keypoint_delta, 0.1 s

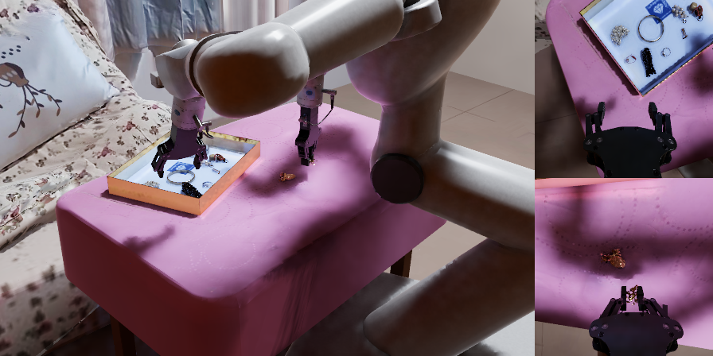R 91 654 1312, 0 100 1, 46 -1 89, 16. L -174 572 1112, -20 90 38, 88 0 47, 69. Camera 704, 0 47 88, 100 0 0

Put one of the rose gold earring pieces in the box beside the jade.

R461465511484499514474499503 L500500500504500502496500498
